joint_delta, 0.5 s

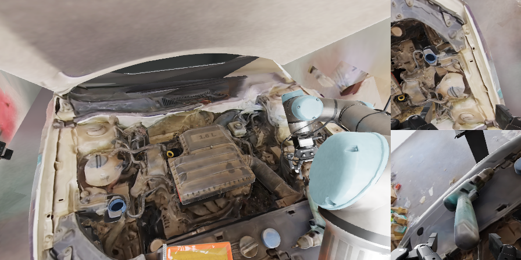R joints 79 -59 76 -77 -113 12, 551 -471 161, -53 -30 -80, 16 89 -44, 74. L joints 71 -127 111 -103 -83 -16, 372 435 434, 48 -3 -88, 2 100 -2, 87. Camera 44 -41 776, 78 2 -62, 2 -100 0

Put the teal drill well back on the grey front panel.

R503486446566502502501 L500500500500500500501
